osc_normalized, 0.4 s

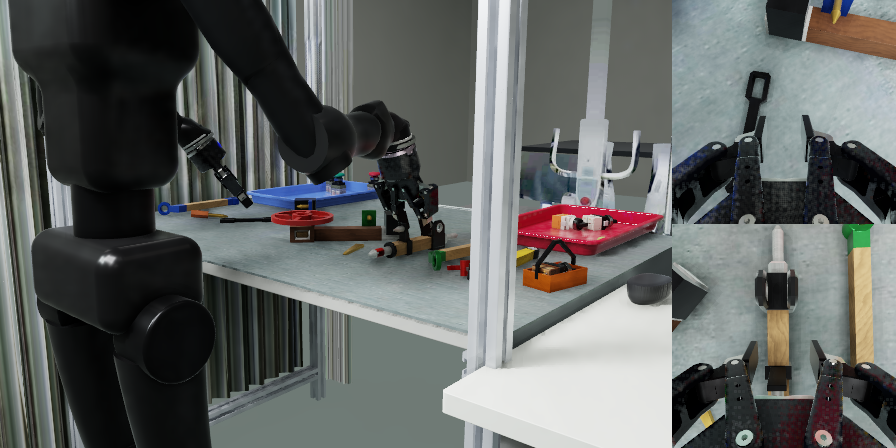R 470 -223 49, 35 -3 -94, -9 -100 0, 51. L 439 247 56, 51 -33 -79, -54 -84 0, 33. Camera -503 -952 289, 71 68 -19, 69 -72 -1

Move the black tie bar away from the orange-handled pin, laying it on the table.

[0.000, 0.000, 0.000, 0.000, 0.000, 0.000, -0.14, 0.032, 0.121, -0.047, -0.007, 0.004, -0.122, 0.26]
